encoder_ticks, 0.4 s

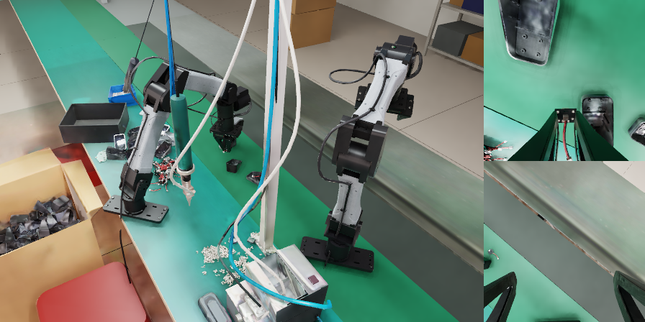R joints -14 76 99 -83 -6 -10, 276 -360 329, 50 -1 -87, -3 -100 -1, 98. L joints -28 120 91 -60 0 -22, 353 125 55, 1 -1 -100, -9 -100 1, 19. Camera -738 -247 882, 76 22 -61, 28 -96 0
1892,2917,3177,1099,1978,1930,98,1733,3411,3084,1363,2048,1792,19

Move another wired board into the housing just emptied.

1892,2917,3177,1099,1978,1930,98,1668,3407,3108,1336,2048,1723,17
